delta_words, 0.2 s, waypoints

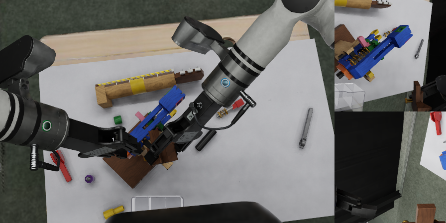R -7 642 51, -60 51 -62, 55 82 15, 54. L -63 591 54, 59 80 -11, 80 -57 17, 22. Camera 1018, 0 98 19, 100 0 0

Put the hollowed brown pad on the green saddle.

R right 0 close 42 L right 12 down 18 away 19 tipaway 0 open 1
